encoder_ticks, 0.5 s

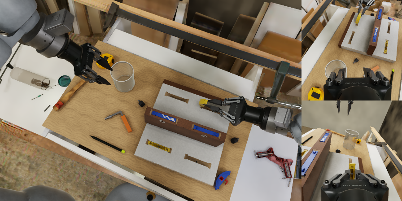R joints -108 -52 59 93 96 23 -54, 485 -38 474, 4 91 -41, 97 6 23, 12. L joints 64 58 -26 -92 -91 19 78, 400 261 573, 20 -49 -85, -93 -38 0, 47. Camera 167 18 1161, 34 15 -93, 42 -91 0
817,1454,2714,3105,3144,2306,1439,12,2774,2711,1756,997,1016,2269,2940,47

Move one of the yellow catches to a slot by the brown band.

825,1445,2705,3116,3123,2304,1457,6,2774,2711,1756,997,1016,2269,2940,48
